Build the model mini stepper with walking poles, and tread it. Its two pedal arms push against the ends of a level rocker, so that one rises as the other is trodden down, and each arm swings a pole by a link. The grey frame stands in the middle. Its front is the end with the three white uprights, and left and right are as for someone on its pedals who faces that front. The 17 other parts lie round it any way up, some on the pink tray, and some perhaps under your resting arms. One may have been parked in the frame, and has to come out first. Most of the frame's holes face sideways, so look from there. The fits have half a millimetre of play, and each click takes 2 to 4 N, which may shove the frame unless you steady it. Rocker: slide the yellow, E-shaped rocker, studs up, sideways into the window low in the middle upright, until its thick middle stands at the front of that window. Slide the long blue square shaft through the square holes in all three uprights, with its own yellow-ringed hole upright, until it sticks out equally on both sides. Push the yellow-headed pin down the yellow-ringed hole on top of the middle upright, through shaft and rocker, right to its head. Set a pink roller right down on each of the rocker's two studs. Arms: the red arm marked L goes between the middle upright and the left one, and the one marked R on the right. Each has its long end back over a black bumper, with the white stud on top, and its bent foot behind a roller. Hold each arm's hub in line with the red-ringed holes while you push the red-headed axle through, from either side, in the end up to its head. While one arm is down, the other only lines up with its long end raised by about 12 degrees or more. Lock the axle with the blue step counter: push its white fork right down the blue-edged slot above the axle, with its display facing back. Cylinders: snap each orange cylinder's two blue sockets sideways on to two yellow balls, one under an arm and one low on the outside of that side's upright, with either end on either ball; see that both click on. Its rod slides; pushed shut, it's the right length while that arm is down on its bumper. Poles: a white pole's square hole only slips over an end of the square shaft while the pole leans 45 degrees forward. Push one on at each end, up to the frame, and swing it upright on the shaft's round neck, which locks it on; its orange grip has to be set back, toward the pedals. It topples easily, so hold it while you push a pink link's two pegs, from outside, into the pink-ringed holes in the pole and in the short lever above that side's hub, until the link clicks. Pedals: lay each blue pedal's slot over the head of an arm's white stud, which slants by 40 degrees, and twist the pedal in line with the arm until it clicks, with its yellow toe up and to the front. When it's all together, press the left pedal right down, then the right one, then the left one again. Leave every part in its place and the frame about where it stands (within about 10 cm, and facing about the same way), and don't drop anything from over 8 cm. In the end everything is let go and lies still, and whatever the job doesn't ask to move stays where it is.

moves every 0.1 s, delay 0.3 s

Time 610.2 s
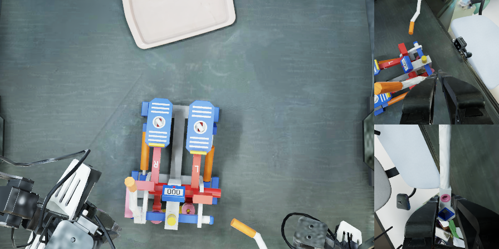C588 R558695184460580455536559572014 L478653215564566461455492411000

R486501490500493512490 L502517466489498491500
R483501490501492515490 L498522473490493490500
R480501490503492519490 L496530481491488490500
R485500493502495514490 L496520488494491492500
